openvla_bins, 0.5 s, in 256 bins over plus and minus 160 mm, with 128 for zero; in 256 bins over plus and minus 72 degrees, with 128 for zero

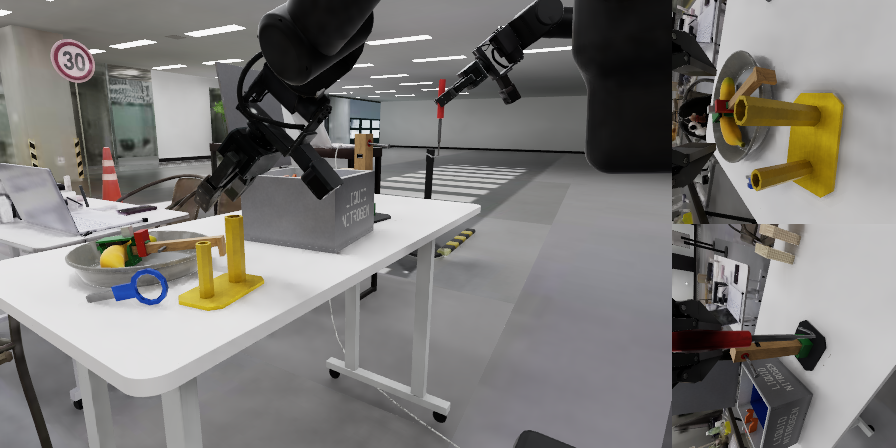R 286 -333 1079, -77 62 16, -3 22 -98, 18. L -182 -41 618, -63 65 43, -33 27 -90, 64. Camera 240, 0 -97 -23

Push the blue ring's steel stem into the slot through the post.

128 128 128 128 128 128 10 75 191 71 117 123 105 153
